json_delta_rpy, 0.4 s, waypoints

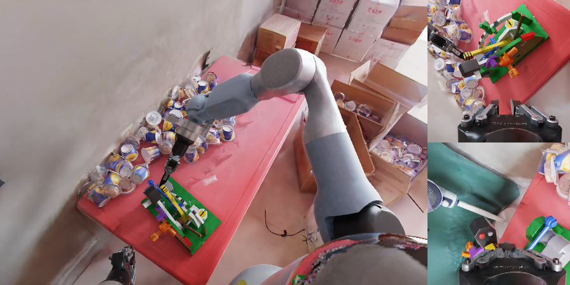R 514 -149 157, -1 82 -57, 51 -49 -71, 0. L 411 53 238, 46 -45 -77, -54 54 -64, 21. Camera 149 61 906, 34 -50 -80, -82 -57 0

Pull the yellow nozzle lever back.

{"right": {"position": {"x": -23.0, "y": 1.9, "z": 16.4}, "rotation": {"roll": -0.1, "pitch": 0.1, "yaw": -0.1}}, "left": {"position": {"x": 0.0, "y": -0.1, "z": 0.0}, "rotation": {"roll": -0.1, "pitch": 0.0, "yaw": 0.0}, "grip": 0.21}}
